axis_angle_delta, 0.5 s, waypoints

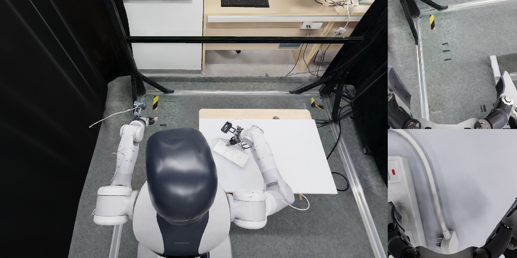R 483 -279 36, 40 30 -86, 78 -60 16, 126. L 557 250 161, 80 -11 -60, -14 -99 -1, 126. Camera -107 -48 1214, 48 1 -88, 1 -100 -1

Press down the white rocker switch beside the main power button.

right position: -0.6 -0.9 4.4; rotation: -0.48 0.74 -0.47 0.3
